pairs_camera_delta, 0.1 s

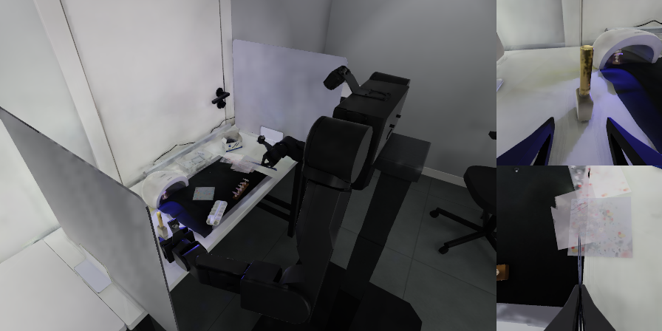R 71 -7 1257, -53 47 70, 51 -48 71, 2. L -272 237 916, -67 -22 71, 72 -39 57, 54. Camera 760, 0 -83 -56

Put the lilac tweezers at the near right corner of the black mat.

R: position x=-3 y=+17 z=-13 rotation rx=+0.3 ry=-4.1 rz=-3.4 grip=-2 | L: position x=+0 y=+0 z=+0 grip=+1
